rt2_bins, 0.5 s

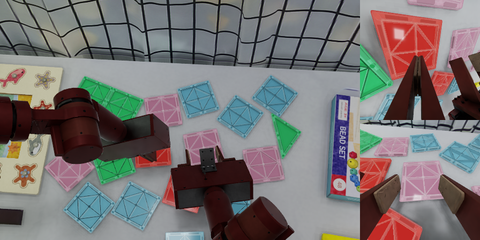R 474 -62 23, 76 15 -64, 19 -98 0, 55. L 470 44 20, 6 -37 -93, 13 -92 38, 0. Camera 149 -34 917, 41 2 -91, 6 -100 0

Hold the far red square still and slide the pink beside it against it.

0 129 132 128 127 128 120 65 128 128 128 128 128 128 255
